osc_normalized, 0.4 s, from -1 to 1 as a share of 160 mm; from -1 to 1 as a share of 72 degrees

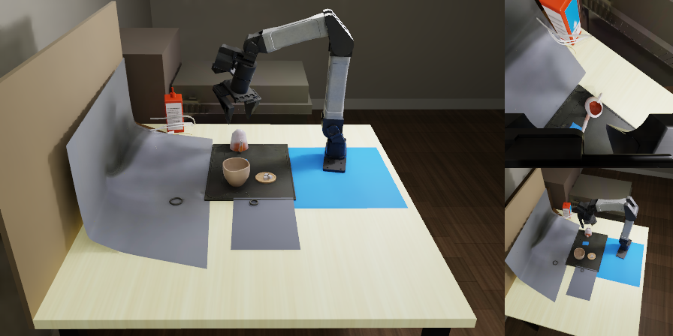R 314 18 123, 34 -27 -90, -66 -75 -2, 74. Camera 1 1437 723, 16 -87 -47, -98 -19 0

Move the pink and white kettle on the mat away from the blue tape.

[-0.006, -0.003, 0.001, 0.003, 0.002, -0.001, -1.00]
